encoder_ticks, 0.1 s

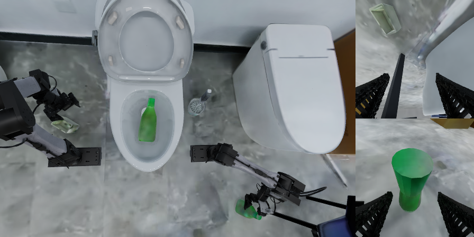R joints -120 173 99 -4 56 71, -340 -621 168, -77 32 -55, 34 94 8, 93. L joints 21 108 48 -43 8 -18, 214 367 353, -16 -21 -96, 64 -77 6, 94. Camera 2 3 1309, 18 -16 -97, -3 -99 16
684,4017,3173,1998,2682,2856,93,2289,3280,2595,1559,2134,1843,94

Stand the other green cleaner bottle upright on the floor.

719,3835,3042,1882,2551,2917,94,2132,3135,2598,1433,2142,1733,94
